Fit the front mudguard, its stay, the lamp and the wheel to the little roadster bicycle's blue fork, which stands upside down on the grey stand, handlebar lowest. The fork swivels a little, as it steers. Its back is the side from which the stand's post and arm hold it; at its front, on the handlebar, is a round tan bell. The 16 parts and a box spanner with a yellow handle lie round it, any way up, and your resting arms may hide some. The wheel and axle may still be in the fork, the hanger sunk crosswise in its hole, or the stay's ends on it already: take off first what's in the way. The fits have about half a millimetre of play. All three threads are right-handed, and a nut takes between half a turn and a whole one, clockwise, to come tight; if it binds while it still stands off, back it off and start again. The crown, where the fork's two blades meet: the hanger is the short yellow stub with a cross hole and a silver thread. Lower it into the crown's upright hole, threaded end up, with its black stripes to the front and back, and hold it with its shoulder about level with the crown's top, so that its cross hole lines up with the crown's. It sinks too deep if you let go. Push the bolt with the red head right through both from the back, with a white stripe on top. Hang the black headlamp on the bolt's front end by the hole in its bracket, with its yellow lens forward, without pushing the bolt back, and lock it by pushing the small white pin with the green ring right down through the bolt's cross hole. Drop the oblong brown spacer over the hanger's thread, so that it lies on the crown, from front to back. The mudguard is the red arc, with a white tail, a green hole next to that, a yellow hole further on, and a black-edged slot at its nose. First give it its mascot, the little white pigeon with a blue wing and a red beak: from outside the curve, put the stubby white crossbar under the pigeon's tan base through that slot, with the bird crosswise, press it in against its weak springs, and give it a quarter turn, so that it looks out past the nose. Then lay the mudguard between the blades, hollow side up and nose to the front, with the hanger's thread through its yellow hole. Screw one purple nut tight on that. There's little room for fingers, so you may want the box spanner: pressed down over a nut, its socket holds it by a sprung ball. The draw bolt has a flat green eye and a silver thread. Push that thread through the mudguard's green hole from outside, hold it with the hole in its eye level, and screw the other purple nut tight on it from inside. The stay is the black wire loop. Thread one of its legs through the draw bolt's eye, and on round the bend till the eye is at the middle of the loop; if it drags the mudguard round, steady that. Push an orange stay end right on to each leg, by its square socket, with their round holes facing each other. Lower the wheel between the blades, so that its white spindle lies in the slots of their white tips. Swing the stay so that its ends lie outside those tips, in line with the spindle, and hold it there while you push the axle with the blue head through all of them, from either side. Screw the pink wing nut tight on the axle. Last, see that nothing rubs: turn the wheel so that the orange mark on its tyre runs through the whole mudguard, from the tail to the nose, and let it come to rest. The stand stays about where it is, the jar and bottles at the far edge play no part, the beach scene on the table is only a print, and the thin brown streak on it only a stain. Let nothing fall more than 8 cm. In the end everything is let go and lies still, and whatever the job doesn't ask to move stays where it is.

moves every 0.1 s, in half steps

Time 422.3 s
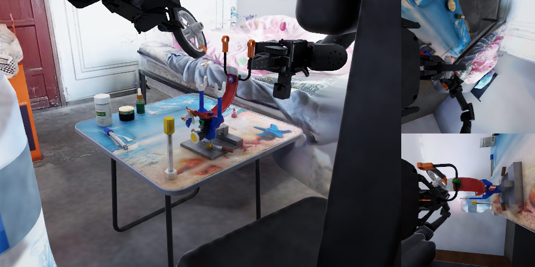C524 R536558494424498435565500424005e635504522 L487532485554543573581451469018e453486363

L517526494508516513490
L513518496505512509490
L513518496505512509490
L514520498506514513490
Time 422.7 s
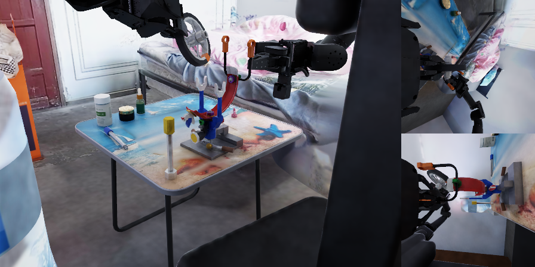C524 R536558494424498435565500424005e635504522 L490536484557544569582460459018e453487364

L517526496506514513490
L515520496505512509490
L515520496505512509490
L512522498506514513490
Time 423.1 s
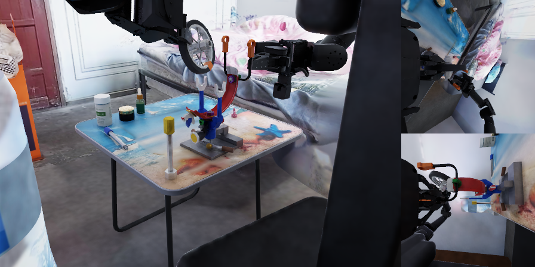C524 R536558494424498435565500424005e635504522 L492540483559547566580469449018e453489365

L515528496506516513490
L510520497505512509490
L510520497505510509490
L510520497505512511490
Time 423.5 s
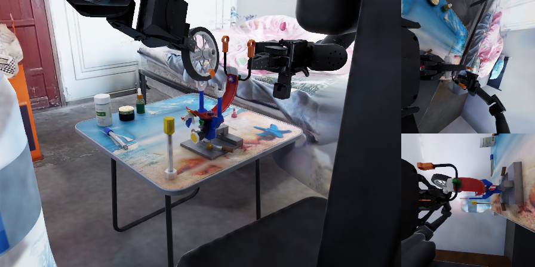C524 R536558494424498435565500424005e635504522 L494544483561549563578477442018e453490366

L513522496505512511490
L508520497505510509490
L506516497503508506490
L506514497503508506490
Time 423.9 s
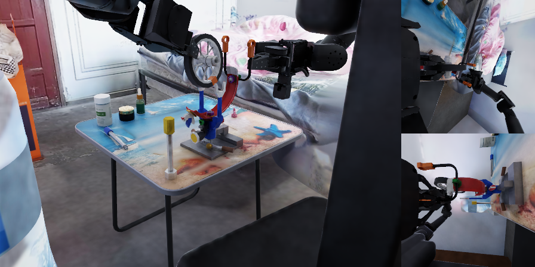C524 R536558494424498435565500424005e635504522 L497548482562551559574485435018e453491368

L506512499503508506490
L506514499503508506490
L506514499503506504490
L506512499501506504490
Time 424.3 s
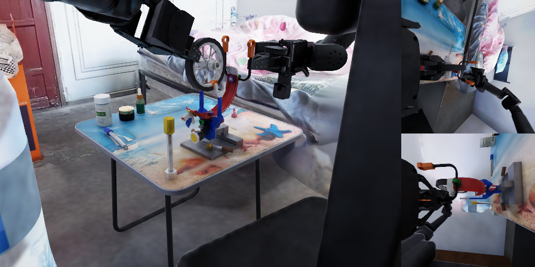C524 R536558494424498435565500424005e635504522 L498551481563553557571490431018e453492369

L504512499501506504490e497494508
L502508498501504504490
L500508500501504504490
L502506500503504504490
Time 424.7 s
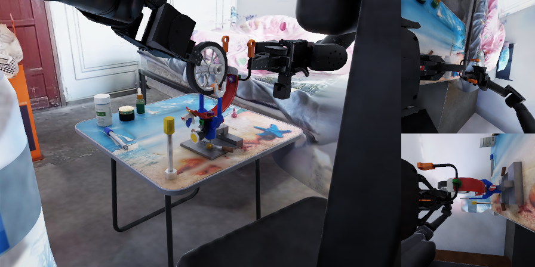C524 R536558494424498435565500424005e635504522 L499552481563554556570492429018e452492370

L502504502
L502506500502502502490
L504506499502504502490
L504508499501504504490
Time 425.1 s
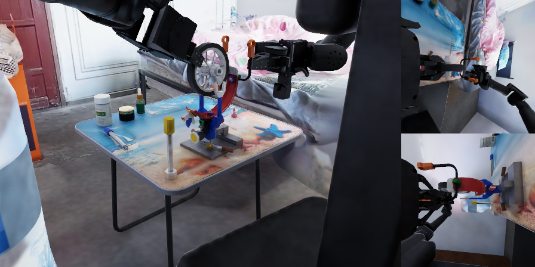C524 R536558494424498435565500424005e635504522 L499553481564554555568495427018e452492370

L502508500501504504490
L504508501
L504508499502504502490
L502508498501504504490
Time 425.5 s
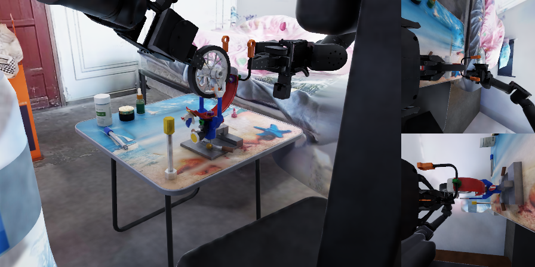C524 R536558494424498435565500424005e635504522 L500555481563555554566498425018e452493371

L502508498501504504490
L502504500
hold
hold
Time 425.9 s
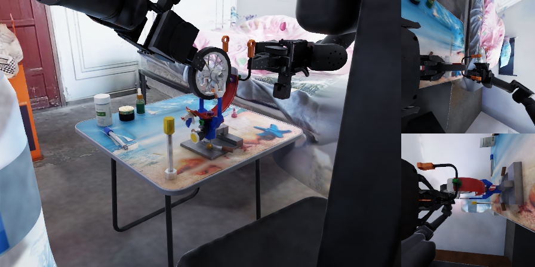C524 R536558494424498435565500424005e635504522 L501555480563556553565499424018e452493371

hold
L500504500
L500510500500504502490
L500508498
L500504500
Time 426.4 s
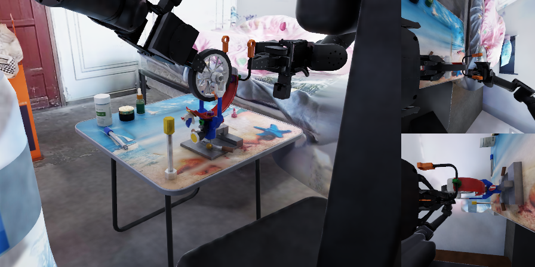C524 R536558494424498435565500424005e635504522 L501557480564557552563499423018e452493372

L498502500
L498504500
L500506500
L500506500
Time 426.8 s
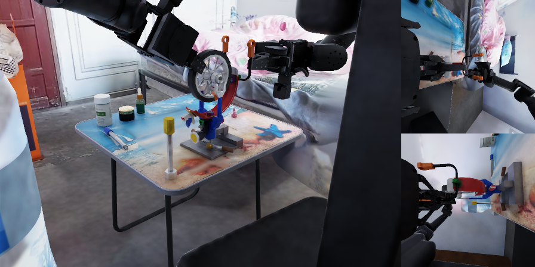C524 R536558494424498435565500424005e635504522 L501557480564557552563500423018e452493372

L500504500
hold
L500504500
hold
L500502502
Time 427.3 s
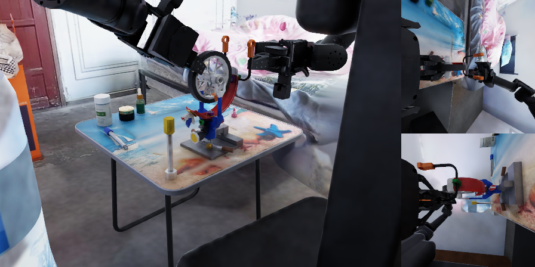C524 R536558494424498435565500424005e635504522 L501558480564557552563499423018e452494372

L500502502
L500502500
L500502498
L500502498
L498500498
L498500498
L498500500
L498502502
L500502502
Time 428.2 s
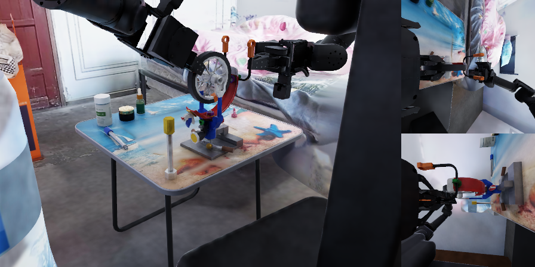C524 R536558494424498435565500424005e635504522 L500558480564557552564500423018e452494372

hold
L502504500
L500506500
L500506500
L500506500
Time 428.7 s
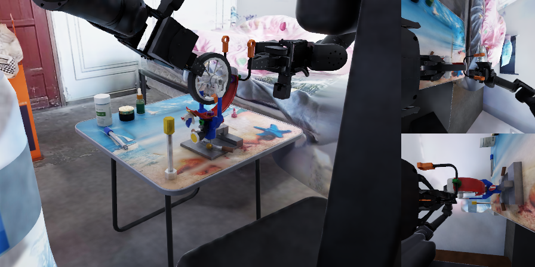C524 R536558494424498435565500424005e635504522 L500559481564557552563500423018e453494372

L500506500
L500506500
L500506500
L500506500
